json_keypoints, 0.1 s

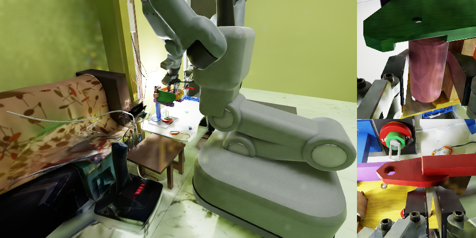R 283 -185 226, 5 62 -78, -100 6 -2, 8. L 298 -42 230, 27 -27 -93, 96 -5 29, 34. Camera -223 800 567, 44 -77 -46, -87 -49 -1
{"right": {"points": [276.9, -260.1, 319.2, 296.9, -185.9, 226.0, 269.1, -184.3, 225.5]}, "left": {"points": [266.3, -10.0, 340.8, 323.7, -43.7, 237.5, 272.6, -40.9, 222.0]}}

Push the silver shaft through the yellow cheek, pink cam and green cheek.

{"right": {"points": [277.3, -253.1, 319.0, 293.6, -178.6, 225.8, 273.6, -177.4, 225.4]}, "left": {"points": [266.2, -10.0, 340.8, 307.7, -42.8, 232.6, 288.6, -41.8, 226.8]}}
